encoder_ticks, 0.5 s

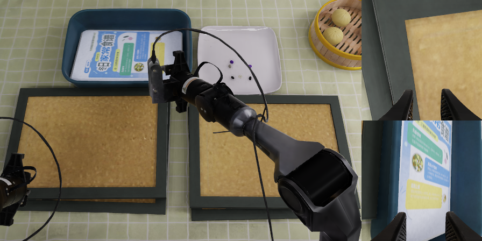R joints 34 119 -84 6 7 -77, 466 40 117, 64 49 -60, 66 6 75, 29. L joints 14 55 -27 -1 44 -69, 189 347 92, 35 10 -93, 93 -11 34, 21. Camera 3 -7 866, 41 1 -91, 2 -100 0
2439,3398,1091,2113,2125,1173,29,2208,2676,1739,2034,2545,1265,21

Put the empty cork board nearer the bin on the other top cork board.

2380,3322,1140,2132,2212,1268,30,2208,2676,1739,2034,2545,1265,20
